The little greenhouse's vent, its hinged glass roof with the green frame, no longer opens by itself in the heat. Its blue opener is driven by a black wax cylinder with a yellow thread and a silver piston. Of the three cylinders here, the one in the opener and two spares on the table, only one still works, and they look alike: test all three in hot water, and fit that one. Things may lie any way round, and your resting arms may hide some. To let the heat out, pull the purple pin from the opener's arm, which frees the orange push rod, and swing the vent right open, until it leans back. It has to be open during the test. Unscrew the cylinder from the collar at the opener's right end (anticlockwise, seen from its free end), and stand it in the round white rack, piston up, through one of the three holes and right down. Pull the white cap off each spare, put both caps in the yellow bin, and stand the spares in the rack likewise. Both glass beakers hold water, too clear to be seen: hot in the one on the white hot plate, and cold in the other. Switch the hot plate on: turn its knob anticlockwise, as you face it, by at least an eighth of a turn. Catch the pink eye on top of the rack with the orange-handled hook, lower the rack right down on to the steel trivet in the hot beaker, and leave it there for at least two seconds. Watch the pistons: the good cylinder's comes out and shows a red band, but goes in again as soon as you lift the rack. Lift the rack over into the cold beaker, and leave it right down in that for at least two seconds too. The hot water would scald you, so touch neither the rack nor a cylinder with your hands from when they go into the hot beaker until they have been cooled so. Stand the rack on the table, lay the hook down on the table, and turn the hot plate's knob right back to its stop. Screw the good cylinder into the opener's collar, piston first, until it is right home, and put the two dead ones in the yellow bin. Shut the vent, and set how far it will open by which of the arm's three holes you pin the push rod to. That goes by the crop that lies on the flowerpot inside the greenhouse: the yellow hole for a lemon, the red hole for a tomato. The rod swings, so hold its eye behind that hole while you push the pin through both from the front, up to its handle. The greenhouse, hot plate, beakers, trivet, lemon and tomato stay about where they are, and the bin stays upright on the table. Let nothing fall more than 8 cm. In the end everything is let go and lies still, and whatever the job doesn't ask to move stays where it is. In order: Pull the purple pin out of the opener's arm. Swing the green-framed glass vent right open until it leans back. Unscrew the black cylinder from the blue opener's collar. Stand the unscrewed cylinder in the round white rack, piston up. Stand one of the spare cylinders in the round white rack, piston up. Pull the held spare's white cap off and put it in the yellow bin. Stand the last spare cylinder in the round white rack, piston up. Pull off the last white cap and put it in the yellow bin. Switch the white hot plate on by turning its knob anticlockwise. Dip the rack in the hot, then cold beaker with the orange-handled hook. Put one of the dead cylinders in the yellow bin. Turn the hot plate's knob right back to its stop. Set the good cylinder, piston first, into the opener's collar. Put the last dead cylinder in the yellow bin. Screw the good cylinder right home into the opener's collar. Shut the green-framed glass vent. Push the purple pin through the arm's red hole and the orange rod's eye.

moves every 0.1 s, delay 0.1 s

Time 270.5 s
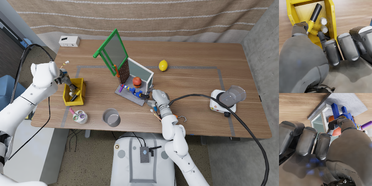C565 R508689334450582528456504410016e571660203 L393687346503589454433536565032e385608253

R500500500483509508500e484504520
R500501500483509508500
R500501500484509509500
R500501500491506505500
R500500500497502501500
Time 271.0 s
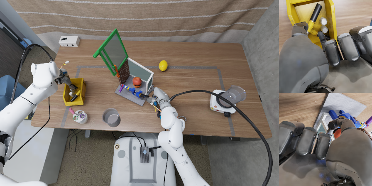C565 R508689334441580514445473421016e563662212 L393687346503589454433536565032e385608253

hold
hold
hold
hold
R501501500500500500517
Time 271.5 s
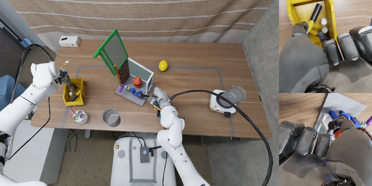C565 R508689334441580513444472422016e562662213 L393687346503589454433536565032e385608253

R501501500500500500517
R501501500500500500507
hold
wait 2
R500500500506497497500
R499499500512494494500
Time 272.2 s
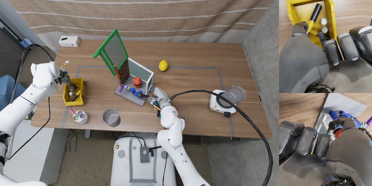C565 R508689334442580514445474421027e563662212 L393687346503589454433536565032e385608253

R500502497514492493500
R500503496514492492500
R502505497514492492500
R500505497514492492500
R502505497514493492500
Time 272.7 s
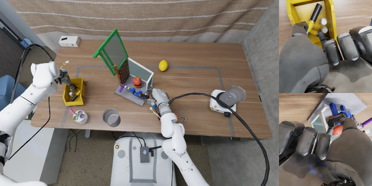C565 R508688335449581528455503411027e571660204 L393687346503589454433536565032e385608253

R501504497514492492500
R501505498513492492500
R502504499514492492500
R501504499514492492500
R501505498514492491500
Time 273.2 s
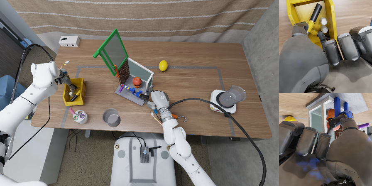C565 R508688334455578543470532410027e581658202 L393687346503589454433536565032e385608253

R500504499514492492500
R499503499514492492500
R500503500514492492500
R499502500514492492500
R499502501514492492500
